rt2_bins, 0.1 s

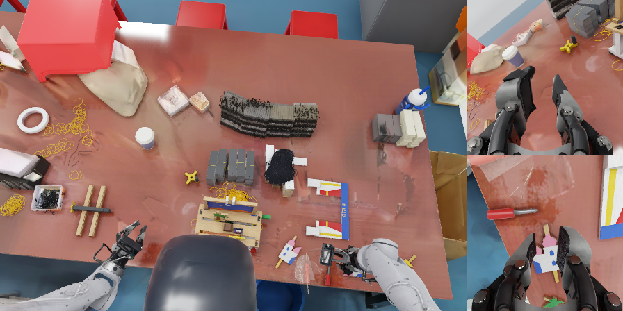R 321 -425 70, 12 26 -96, 98 -20 7, 25. L 363 277 171, 93 -35 -10, -35 -80 -48, 19. Camera 58 -50 1396, 44 2 -90, 8 -100 1

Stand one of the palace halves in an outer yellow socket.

0 127 126 126 120 131 133 196 128 128 128 128 128 128 213
